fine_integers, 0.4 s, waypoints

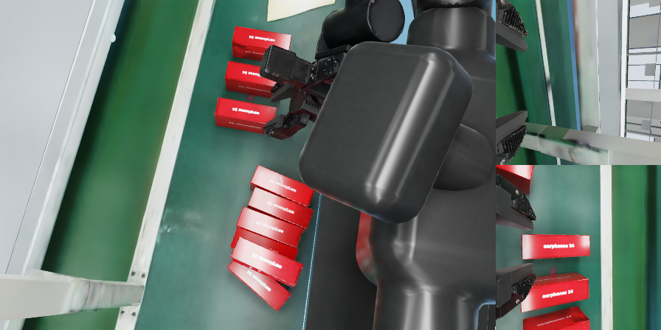R 207 -190 84, 50 -2 -87, -2 -100 1, 49. L 374 339 279, 93 -24 -27, -25 -97 2, 82. Camera 183 174 994, 5 -26 -96, -98 -19 0
20671,-18994,8417,30177,-245,8024,4916,37356,33920,27899,23624,-2777,17879,8240

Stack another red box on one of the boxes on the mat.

20890,-12475,11432,30669,-902,6887,5019,37356,33920,27899,23624,-2777,17879,8240
